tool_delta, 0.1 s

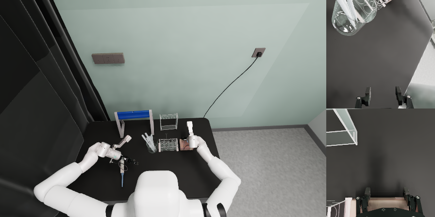R 195 1171 683, -2 80 60, 100 0 3, 65. L -219 1080 435, 69 72 -1, 59 -57 -57, 51. Camera 1228, -1 75 66, 100 1 0

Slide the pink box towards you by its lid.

R458502471500498500501 L521538540500501527501
